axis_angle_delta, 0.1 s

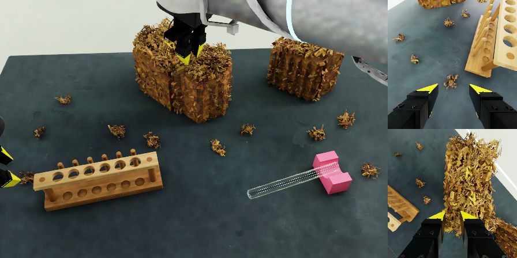R 743 39 182, 7 10 -99, 78 -63 0, 24. L 536 414 59, 19 -31 -93, -85 -52 0, 54. Camera 90 17 692, 66 2 -75, 0 -100 -3

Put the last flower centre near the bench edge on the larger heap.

right position: -0.1 -0.2 -1.3; rotation: -0.88 0.31 -0.35 0.5; gripper: 0.0
left position: 0.0 0.0 0.0; rotation: 0.38 0.92 0.04 0.1; gripper: 5.5
